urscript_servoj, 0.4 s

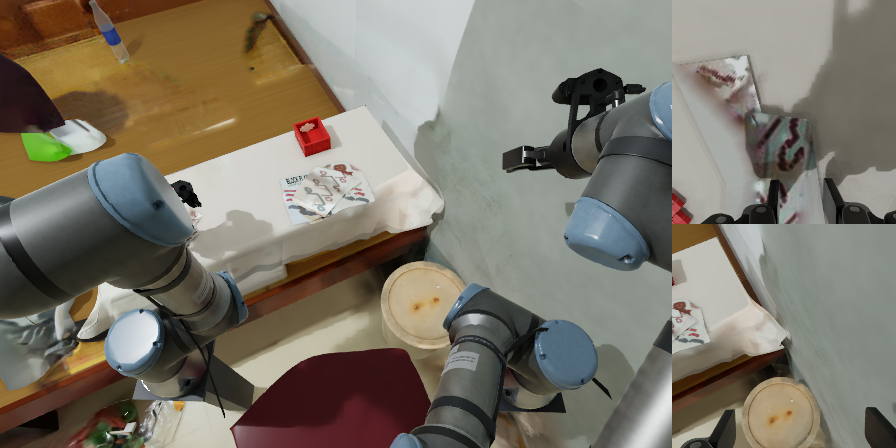R joints 59 -145 115 -84 -74 -28, 265 -317 428, 48 3 -87, 1 -100 -3, 87. L joints -55 -84 -148 -37 90 76, 319 461 22, 0 0 -100, -66 -75 0, 33. Camera -169 0 963, 51 3 -86, 3 -100 -2
servoj([1.0267, -2.5384, 2.0006, -1.4595, -1.2952, -0.4883]) # right
rq_move(1) # right
servoj([-0.9632, -1.4695, -2.5877, -0.6544, 1.5753, 1.3234]) # left
rq_move(158) # left

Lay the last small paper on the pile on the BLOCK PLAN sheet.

servoj([-0.9632, -1.4766, -2.5900, -0.6450, 1.5753, 1.3232]) # left
rq_move(157) # left
